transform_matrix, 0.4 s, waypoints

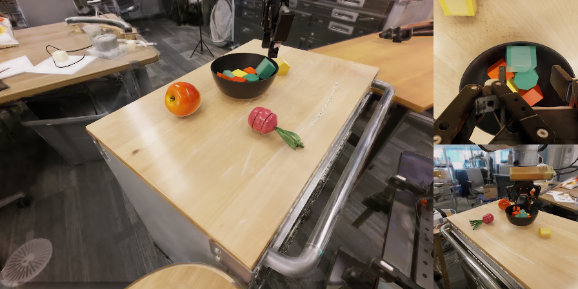R 585 -91 105, 3 1 -100, -69 72 -2, 54. Camera 352 387 299, 46 -54 -70, -78 -63 -3
matrix: -0.719 -0.695 0.035 0.585 -0.695 0.719 0.007 -0.091 -0.030 -0.019 -0.999 0.105; gripper: 0.054

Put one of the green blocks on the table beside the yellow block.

matrix: -0.724 -0.688 0.042 0.590 -0.689 0.725 0.000 -0.089 -0.030 -0.028 -0.999 0.096
